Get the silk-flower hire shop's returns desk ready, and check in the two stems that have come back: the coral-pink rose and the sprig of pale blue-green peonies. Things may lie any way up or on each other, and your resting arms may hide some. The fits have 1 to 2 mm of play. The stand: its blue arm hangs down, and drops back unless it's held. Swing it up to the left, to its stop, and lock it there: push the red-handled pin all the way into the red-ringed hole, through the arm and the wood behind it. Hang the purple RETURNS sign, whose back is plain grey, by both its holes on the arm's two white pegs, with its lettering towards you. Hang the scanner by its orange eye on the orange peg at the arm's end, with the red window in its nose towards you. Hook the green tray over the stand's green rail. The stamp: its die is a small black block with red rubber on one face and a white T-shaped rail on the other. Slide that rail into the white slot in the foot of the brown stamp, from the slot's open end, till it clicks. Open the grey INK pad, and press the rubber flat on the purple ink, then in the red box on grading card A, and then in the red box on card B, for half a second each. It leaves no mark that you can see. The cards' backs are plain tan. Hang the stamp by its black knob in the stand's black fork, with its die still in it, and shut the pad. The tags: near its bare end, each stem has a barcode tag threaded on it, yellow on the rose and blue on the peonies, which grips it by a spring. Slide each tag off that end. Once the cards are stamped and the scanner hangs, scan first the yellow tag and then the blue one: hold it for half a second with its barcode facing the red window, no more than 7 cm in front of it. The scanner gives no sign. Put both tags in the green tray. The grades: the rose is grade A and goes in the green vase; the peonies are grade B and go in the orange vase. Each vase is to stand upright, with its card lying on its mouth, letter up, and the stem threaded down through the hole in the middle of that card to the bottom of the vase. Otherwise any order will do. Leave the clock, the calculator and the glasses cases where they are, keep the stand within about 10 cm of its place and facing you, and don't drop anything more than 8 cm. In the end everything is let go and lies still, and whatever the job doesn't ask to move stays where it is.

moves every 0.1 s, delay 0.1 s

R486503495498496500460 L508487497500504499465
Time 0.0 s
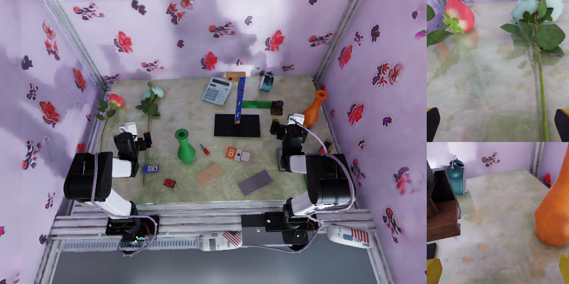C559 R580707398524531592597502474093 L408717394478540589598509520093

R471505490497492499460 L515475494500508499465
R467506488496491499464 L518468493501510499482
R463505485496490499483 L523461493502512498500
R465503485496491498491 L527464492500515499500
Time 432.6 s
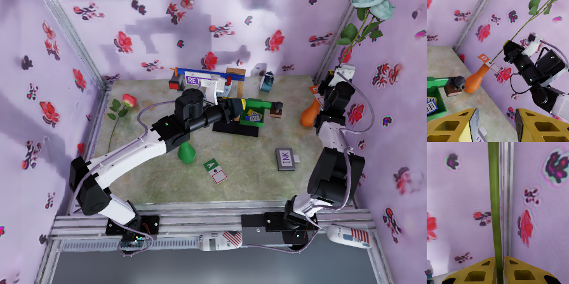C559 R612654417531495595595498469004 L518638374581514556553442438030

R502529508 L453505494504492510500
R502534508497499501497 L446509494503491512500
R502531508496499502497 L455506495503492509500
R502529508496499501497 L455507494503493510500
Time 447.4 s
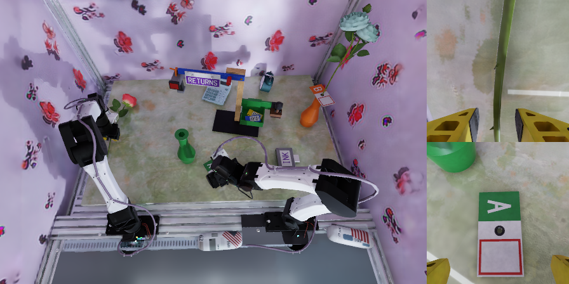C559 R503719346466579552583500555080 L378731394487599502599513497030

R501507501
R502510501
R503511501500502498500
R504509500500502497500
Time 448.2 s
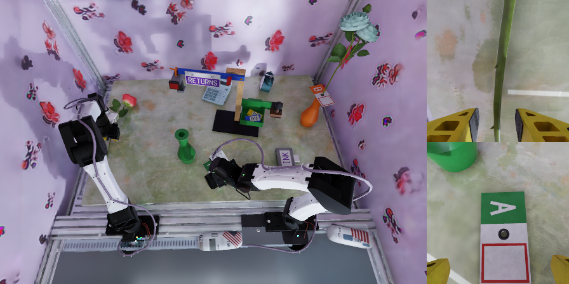C559 R501721346465578552584501555080 L378731394487599502599513497030

R505503500
R505503499
R504503499
R504502498
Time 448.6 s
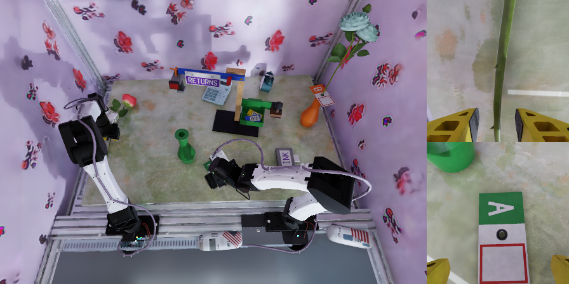C559 R501721347467578553584500554080 L378731394487599502599513497030

R504503499
R503502498
R503502499
R502501499
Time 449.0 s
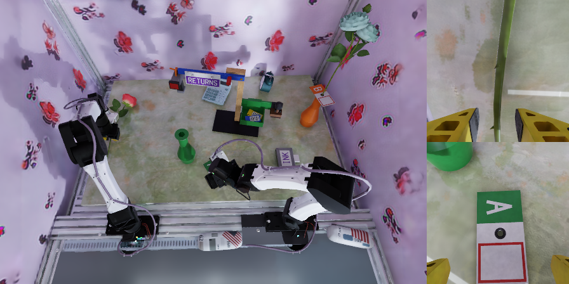C559 R502722346468578553585499553080 L378731394487599502599513497030

hold
hold
hold
hold
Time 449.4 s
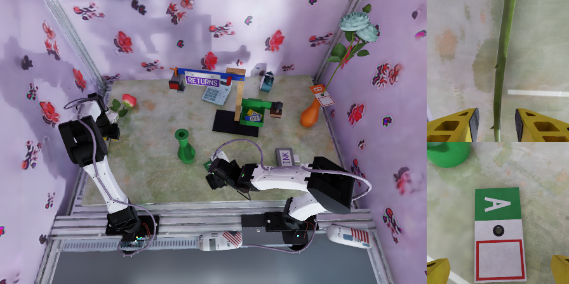C559 R503722346469579553585498553080 L378731394487599502599513497030

hold
R498502502 L500500500500500500470
R497504503 L500500500500500500470
R494510507 L500500500500500500489
R491513512
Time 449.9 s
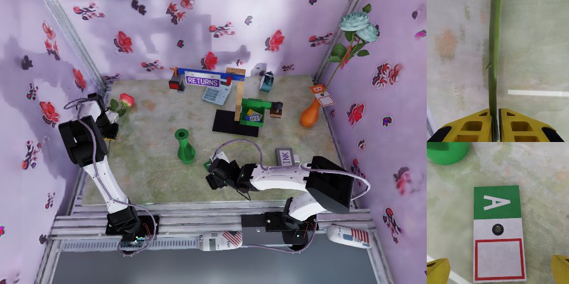C559 R503724346470580552585497553080 L378731394487599502599513497004

R487513515501499504500
R486510516502499505500
R485506514502498506500
R486503509502497505500
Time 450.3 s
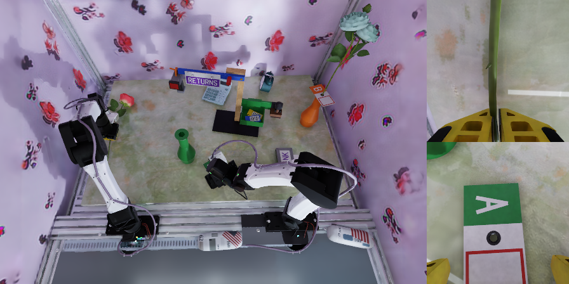C559 R502730349472580552586496552080 L378731394487599502599513497004

R487502508501497505500
R488502508501497505500
R489504508501497504500
R488504508501497504500
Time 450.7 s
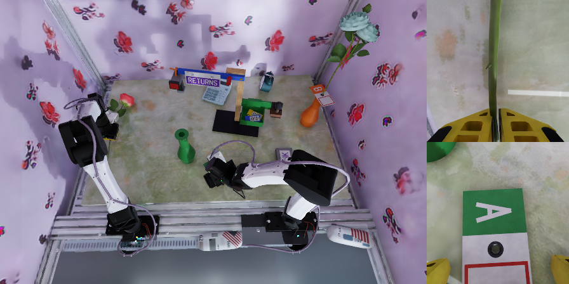C559 R500732351472580553586496552080 L378731394487599502599513497004

R489502507501497504500
R489500507501497505500
R491500506500497504500
R492500504500497503500
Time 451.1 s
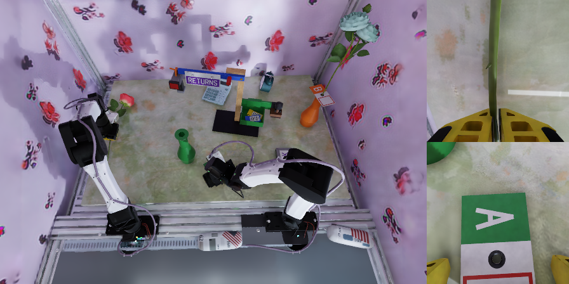C559 R499733352471579553586497552080 L378731394487599502599513497004

R493500503500497503500
R493500503500497502500
R493500503500497502500
R494500502500497502500
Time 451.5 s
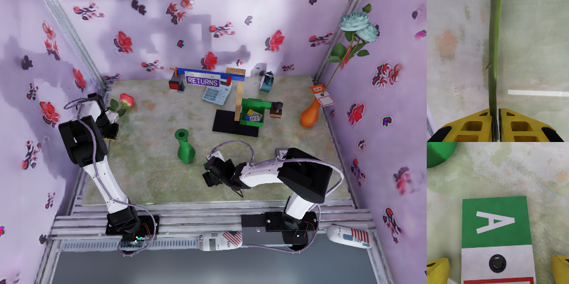C559 R499733353470579554585498552080 L378731394487599502599513497004

R495500502499497502500
R496500501
R497500500
R498499499
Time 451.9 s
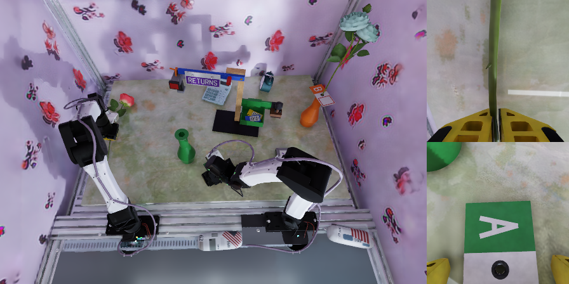C559 R498733353468579552584499554080 L378731394487599502599513497004

hold
hold
R499499500500500500466
R499499500500501500466
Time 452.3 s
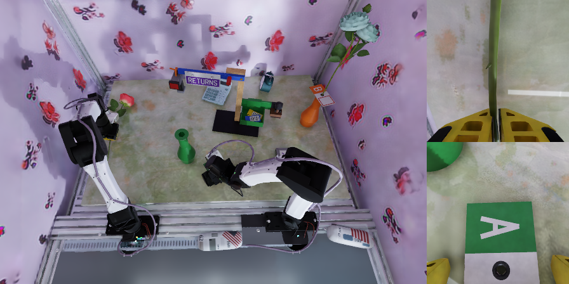C559 R498733353467579552584499554064 L378731394487599502599513497004

R499499500500501500482
R500500500500501500490
R500499500500501500490
R501500500500501500490
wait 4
L500497500
L500494500
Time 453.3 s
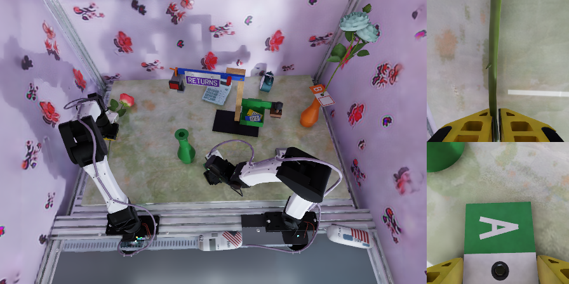C559 R497733353467579552584499554057 L378731394487599502599513497004

L500486500
L500478500
L500465501
L501454503502501500496
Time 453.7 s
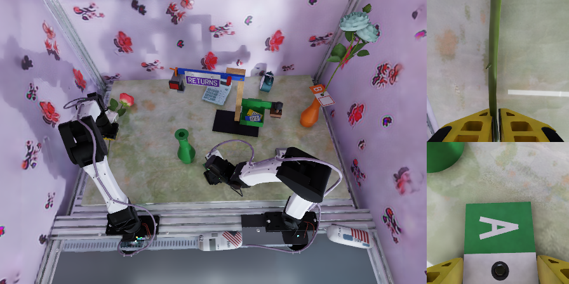C559 R497733353467579552584500554057 L378728394487599502599513497004

L506448506505501500496
L511448506507501501496
L512459504506501500496
R501497500 L518462509509501500496
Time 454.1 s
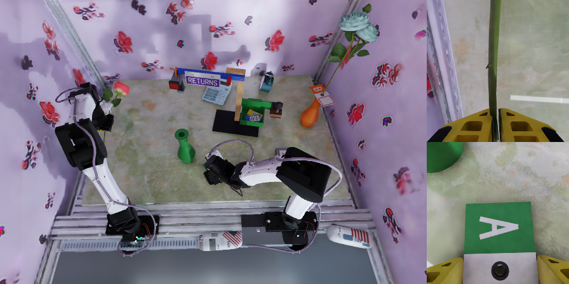C559 R497733353467579552584500554057 L378713397484598511599516499004

R501494500 L522463513513502499496
R501492501 L522464516514502499496
R501480501 L526456519519502499496
R501468500 L528452522522502499496
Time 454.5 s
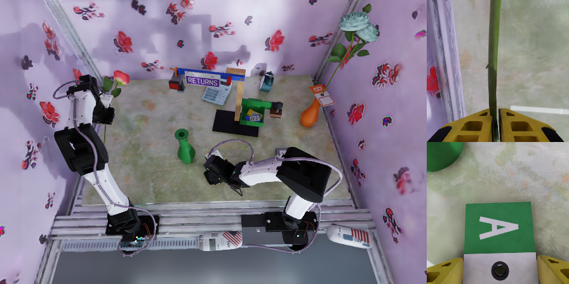C559 R498733353469580551584499554057 L383702400483596523598518499004

R501448500 L532447524526503498496
R501432501502500503490 L534443525528504498496
R502422500502500503490 L534441523529504497496
R506422497 L534439522529504497496
